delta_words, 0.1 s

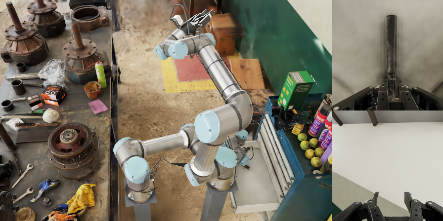R 207 735 1322, 75 -37 54, 38 -43 -82, 56. L 511 1921 1292, -4 100 5, -68 1 -73, 20. Camera 2138, 0 73 68, 100 0 0

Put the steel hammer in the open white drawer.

R right 0 tipaway 0 open 1 L up 3 tipright 1 open 15
